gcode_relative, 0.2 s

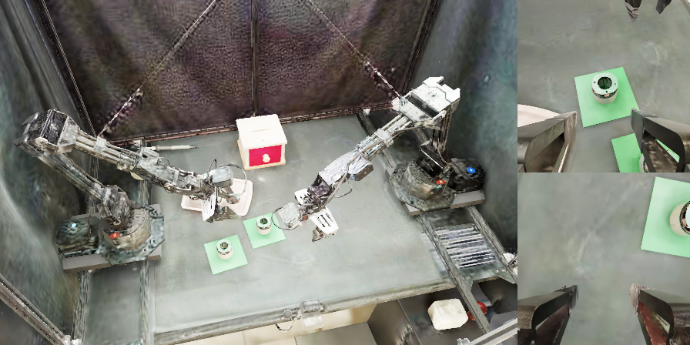R -133 -40 96, -5 17 -98, 95 30 1, 52. L -34 149 122, -8 -73 -67, -99 11 -1, 52. Camera -703 218 1040, 65 -13 -75, -20 -98 0

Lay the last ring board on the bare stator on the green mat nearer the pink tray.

M2
